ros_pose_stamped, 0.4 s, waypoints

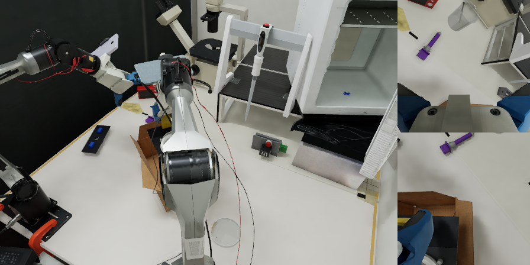R 362 22 217, 34 45 -83, 80 -60 0, 28. L 425 163 220, 66 -24 -71, 41 -68 61, 45. Camera -208 -416 820, 63 35 -69, 48 -88 -1
right_pose: {position: {x: 0.3620, y: 0.0223, z: 0.2172}, orientation: {x: -0.856, y: -0.426, z: -0.263, w: 0.130}}
right_gripper: {position: 0.0277}
left_pose: {position: {x: 0.4250, y: 0.1632, z: 0.2202}, orientation: {x: 0.868, y: 0.318, z: 0.292, w: 0.246}}
left_gripper: {position: 0.0452}

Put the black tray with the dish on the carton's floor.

right_pose: {position: {x: 0.3645, y: 0.0420, z: 0.2272}, orientation: {x: -0.841, y: -0.434, z: -0.287, w: 0.145}}
right_gripper: {position: 0.0149}
left_pose: {position: {x: 0.4250, y: 0.1633, z: 0.2203}, orientation: {x: 0.867, y: 0.318, z: 0.293, w: 0.246}}
left_gripper: {position: 0.0459}
